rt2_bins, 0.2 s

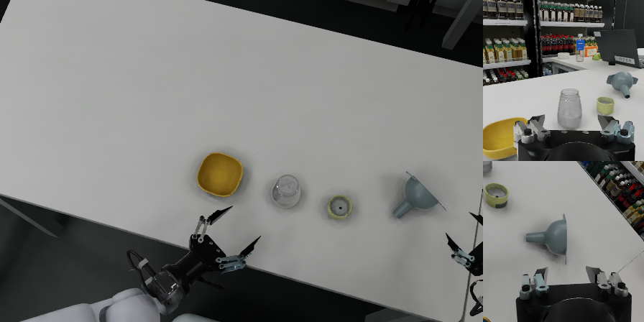R 523 -308 88, 61 39 -69, 77 -49 40, 61. L 401 107 90, 84 -48 -26, -50 -87 0, 82. Camera 151 36 1272, 30 9 -95, 29 -96 0

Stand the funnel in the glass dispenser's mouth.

0 131 130 125 128 128 128 151 128 128 128 128 128 128 21
